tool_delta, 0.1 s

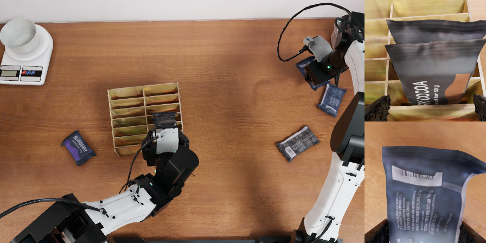R 390 838 484, -6 97 23, 88 -6 48, 50. L -62 803 289, -11 42 90, 99 4 10, 69. Camera 901, -2 93 37, 100 2 0

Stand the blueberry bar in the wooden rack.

R501457481511511488494 L504500466499504497518
